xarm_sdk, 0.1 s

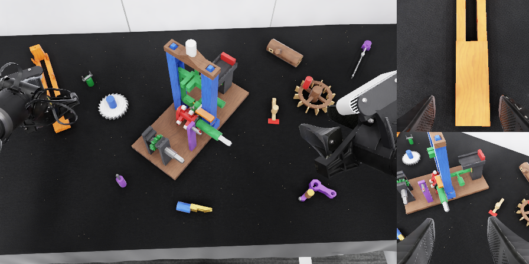R 224 -177 296, 67 41 -61, 51 -86 -2, 48. L 407 335 47, 38 19 -90, 39 -92 -3, 59. Camera 2 -3 704, 47 0 -88, -4 -100 -2
right.set_servo_cartesian([223.8, -176.8, 295.7, -178.3, -52.3, 29.3])
right.set_gripper_position(402)
left.set_servo_cartesian([407.1, 335.4, 47.2, -178.0, -25.2, 22.1])
left.set_gripper_position(500)

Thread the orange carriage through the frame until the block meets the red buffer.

right.set_servo_cartesian([223.8, -176.8, 295.7, -178.2, -52.2, 29.3])
right.set_gripper_position(404)
left.set_servo_cartesian([421.7, 336.4, 55.1, -179.6, -28.0, 22.3])
left.set_gripper_position(504)
